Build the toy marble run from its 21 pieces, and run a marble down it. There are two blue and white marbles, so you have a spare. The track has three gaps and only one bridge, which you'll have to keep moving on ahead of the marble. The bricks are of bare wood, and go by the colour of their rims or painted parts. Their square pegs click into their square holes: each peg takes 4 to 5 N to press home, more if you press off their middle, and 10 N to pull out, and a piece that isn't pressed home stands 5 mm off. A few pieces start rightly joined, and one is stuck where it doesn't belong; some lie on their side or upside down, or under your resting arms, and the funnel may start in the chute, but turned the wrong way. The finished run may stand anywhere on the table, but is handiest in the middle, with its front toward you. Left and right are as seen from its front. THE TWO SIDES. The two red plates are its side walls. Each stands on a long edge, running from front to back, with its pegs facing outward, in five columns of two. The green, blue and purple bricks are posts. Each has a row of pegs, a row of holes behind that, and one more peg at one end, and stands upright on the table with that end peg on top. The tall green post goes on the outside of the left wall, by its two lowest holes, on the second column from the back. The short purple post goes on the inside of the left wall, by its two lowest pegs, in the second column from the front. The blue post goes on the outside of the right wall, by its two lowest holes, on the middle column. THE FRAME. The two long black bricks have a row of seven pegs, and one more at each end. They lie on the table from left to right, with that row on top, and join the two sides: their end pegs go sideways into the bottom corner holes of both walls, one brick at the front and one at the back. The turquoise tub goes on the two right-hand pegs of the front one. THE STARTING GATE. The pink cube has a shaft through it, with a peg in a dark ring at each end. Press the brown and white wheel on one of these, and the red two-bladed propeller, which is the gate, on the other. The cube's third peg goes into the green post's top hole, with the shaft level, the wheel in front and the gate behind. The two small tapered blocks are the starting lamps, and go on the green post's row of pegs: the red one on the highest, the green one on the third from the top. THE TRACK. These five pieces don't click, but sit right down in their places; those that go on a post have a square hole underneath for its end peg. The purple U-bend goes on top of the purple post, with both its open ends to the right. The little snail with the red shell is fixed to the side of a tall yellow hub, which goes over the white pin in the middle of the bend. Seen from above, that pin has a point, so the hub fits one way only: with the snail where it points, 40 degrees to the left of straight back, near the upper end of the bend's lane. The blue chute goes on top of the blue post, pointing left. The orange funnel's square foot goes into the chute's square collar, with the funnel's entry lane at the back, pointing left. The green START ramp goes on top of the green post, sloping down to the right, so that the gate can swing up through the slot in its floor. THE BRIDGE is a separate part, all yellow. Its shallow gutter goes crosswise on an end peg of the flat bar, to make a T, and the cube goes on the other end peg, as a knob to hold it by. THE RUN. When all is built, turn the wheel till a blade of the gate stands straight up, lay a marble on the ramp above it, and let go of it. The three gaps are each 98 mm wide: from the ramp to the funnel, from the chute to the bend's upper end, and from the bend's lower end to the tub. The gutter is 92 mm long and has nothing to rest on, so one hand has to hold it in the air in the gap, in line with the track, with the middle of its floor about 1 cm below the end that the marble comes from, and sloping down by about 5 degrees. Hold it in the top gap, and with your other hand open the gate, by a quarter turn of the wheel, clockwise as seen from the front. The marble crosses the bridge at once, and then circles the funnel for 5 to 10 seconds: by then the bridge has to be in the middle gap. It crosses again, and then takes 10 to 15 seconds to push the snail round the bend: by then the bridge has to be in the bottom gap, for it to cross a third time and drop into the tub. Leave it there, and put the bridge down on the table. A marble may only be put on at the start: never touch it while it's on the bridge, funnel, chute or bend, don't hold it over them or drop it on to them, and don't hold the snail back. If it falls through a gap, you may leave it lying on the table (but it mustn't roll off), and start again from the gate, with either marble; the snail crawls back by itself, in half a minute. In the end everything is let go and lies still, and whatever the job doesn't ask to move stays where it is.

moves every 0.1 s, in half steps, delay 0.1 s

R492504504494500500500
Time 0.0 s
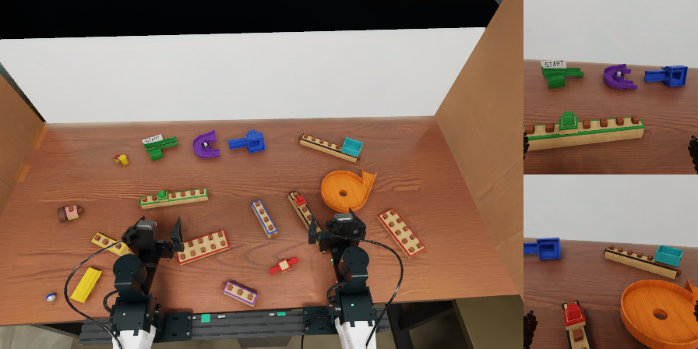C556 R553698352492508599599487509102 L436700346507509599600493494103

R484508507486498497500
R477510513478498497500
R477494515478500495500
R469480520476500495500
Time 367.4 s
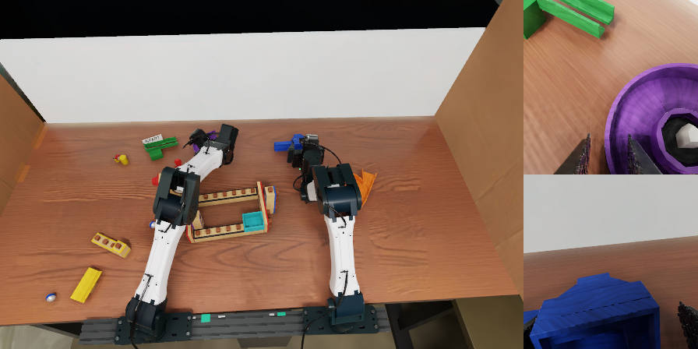C556 R543730441497519598600501502082 L444736432439559552563497578025

R468510502502492500500 L488504499
R468510502502492500500 L488504499
R468510502502492500500 L490504499
R468510502502492500500 L490504499
R476506503504494500500 L494504500
R478494505506494500500
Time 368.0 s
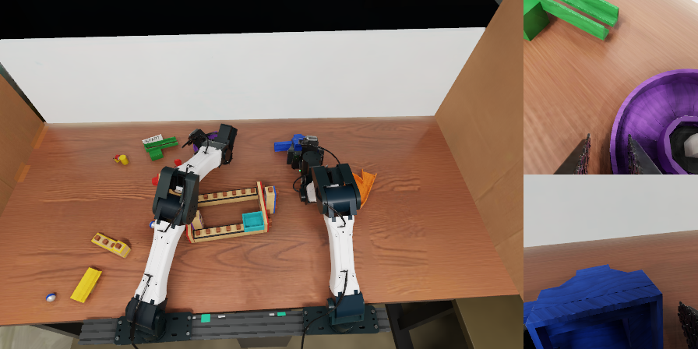C556 R542732440497520598600501503082 L443736432438559551562498578025

R482488505504494500500
R488484505504496500500
R488484507504496500500
R488484507506496500500
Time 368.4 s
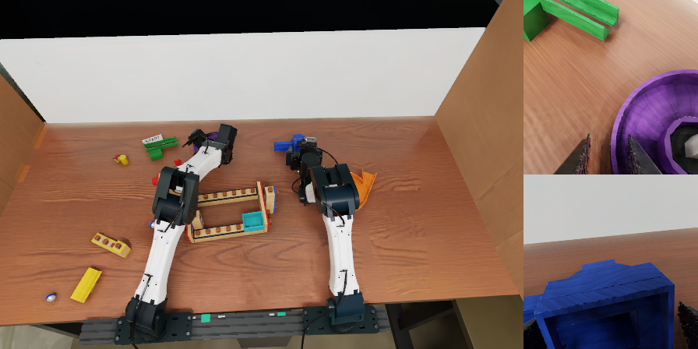C556 R541733440497520598600501503082 L443736432438559551563498578025

R488484507506496500500
R488484505504496500500
R488486505504496500500
R488486505504496500500
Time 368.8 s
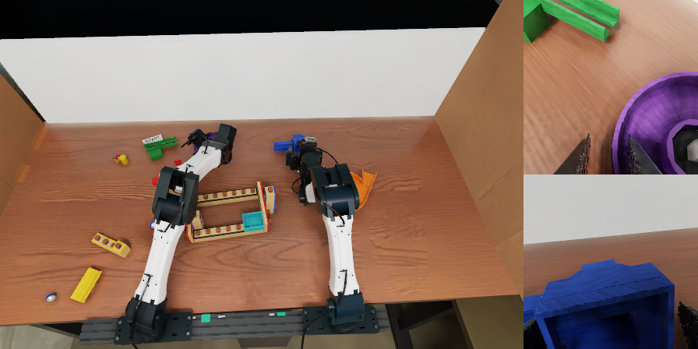C556 R541733440497520598600501503082 L442736432438559551563498578025

R488486505504496500500
R488484505504496500500
R490482507504496500500 L502498502500502500500
R494480508504496500500 L504494504500504502500
R494482508504496500500 L504494504
R494482508504496500500 L504494504
R494480508504496500500 L502494502
R493480510506496500500 L502494502
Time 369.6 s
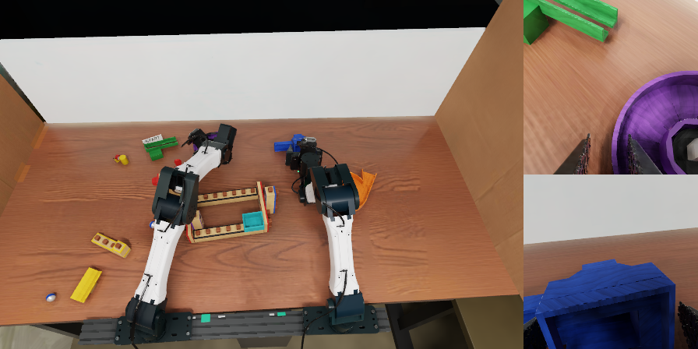C556 R541733440496520598600501503082 L442736432438559551564500577025

R494480508506496500500 L504494502
R493480510504496500500 L504494502
R494480508504496500500 L504494502
R493480510506496500500 L504494502
R493480510506496500500 L502494502
R493480510506496500500 L502494502
R493480510506496500500 L504494502
R493480510506496500500 L502494502
R493480510506496500500 L502494502
R496482508 L502494502
R496486506 L502494502
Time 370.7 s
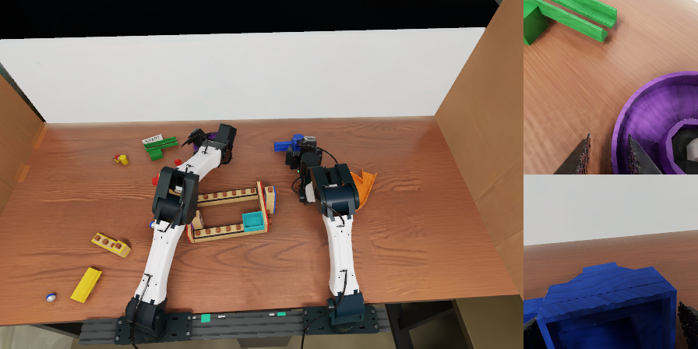C556 R541732440496519598600500504082 L442736432438559551564500577025

R496492502 L502494502
R496492502 L502494502
R496492502 L502496500
R496492502 L502494500
R498492502 L502496500
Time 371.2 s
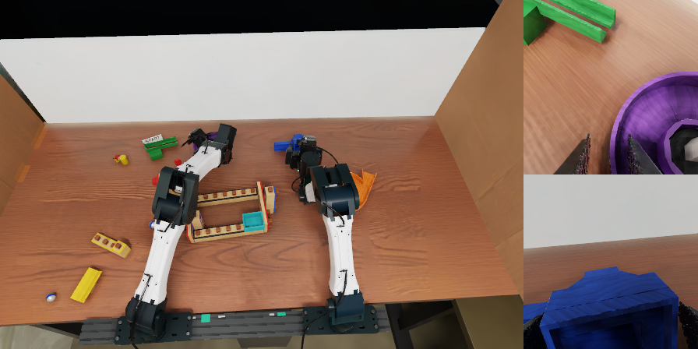C556 R541732441496518598600500504082 L443736432438559552564499577025

R498492502 L502496500
R498492502 L502496500
R498492502 L502496500
R498492502 L502496500
R498492502 L502496500
R498494502 L502496500
R498494502 L502496500
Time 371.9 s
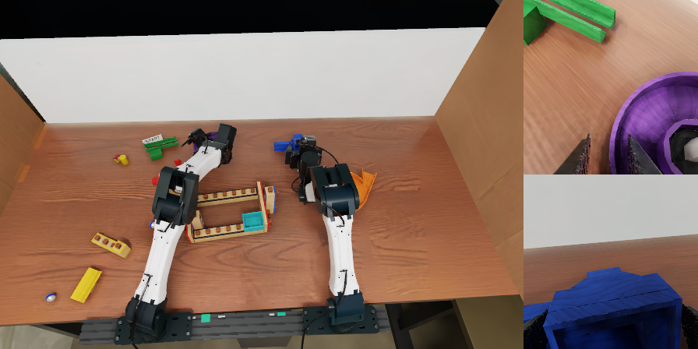C556 R540732441495518598600501505082 L443736432438559552564499577025

R500494502 L502496500
R500496500 L500496500
R500496500 L502496500
R500496500 L502496500
L500496500
R500496500 L502496500
L502496500
L502496500
L500496500
L500496500
R500498500500500500460 L502496500500500498475
R500498500500500500460 L502496500500500498475
R500498500500500500460 L500496500500500500494
R500498500500500500460 L502496500
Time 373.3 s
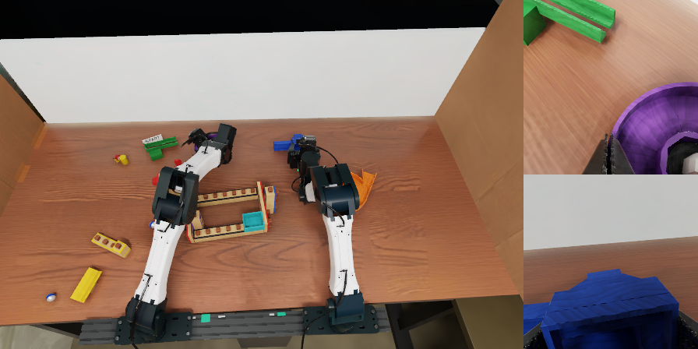C556 R540731441495518598600500505066 L443736432438559552564499577004

R500498500500500500460 L502496500
L502496500
L502496500
L502496500
L502496500
L502496500
L502496500
L502496500
L502496500
L500496500
L500496500
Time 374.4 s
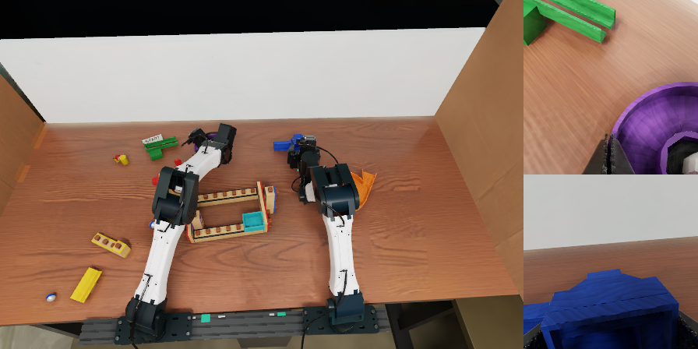C556 R540731441495518598600500505066 L443736432438559552564499577004

L500496500
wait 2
L500496500
L500486500
L500476500
L502464502
L502450504
L510428501508500496497
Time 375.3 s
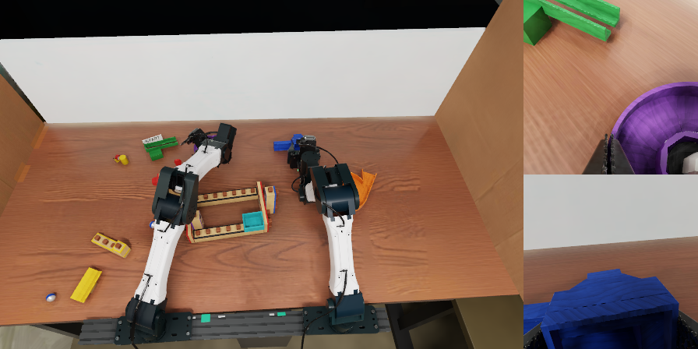C556 R540731441495518598600500505066 L442735431438561549564503577004

L518406499510502495497
L531390484513502491497
L548376475519504489497
L558376471521504487497
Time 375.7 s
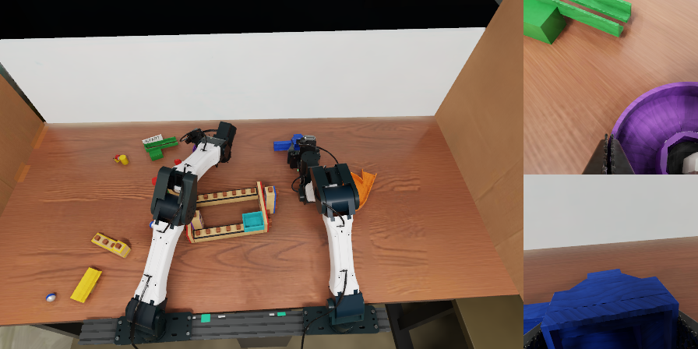C556 R540731441495518598600500505066 L443732427438563546565508576004

R500492500 L559392455517504487497
R498486500 L553416445513502487497
R500480500 L548430435511502487497
R500472500 L544432430511502487497
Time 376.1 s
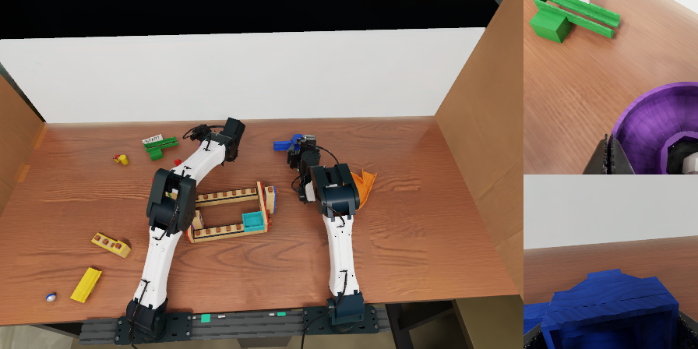C556 R540731441495519598600500505066 L452720420442565550568503573004

R500464500 L542430428513500487497
R500458500 L540428428513500487497
R500460500 L527440453513498487497
R496454500502500502490 L523446449513498487497
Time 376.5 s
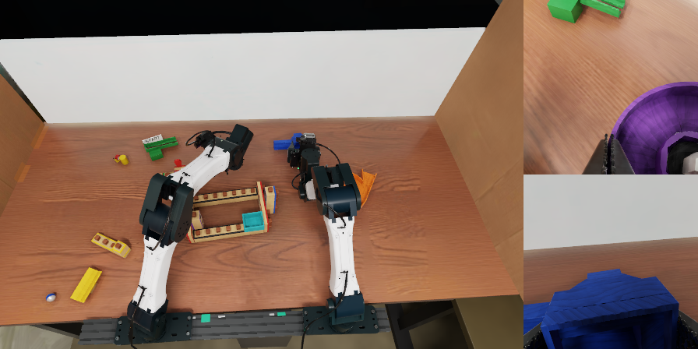C556 R540729441495520598600500505066 L458714408446567551570502571004

R490448497 L520452437511498489497
R488436499500500502490 L525450419509500488497
R490440501 L523450445511500489497
R480434497498498504490 L517452445511500487497
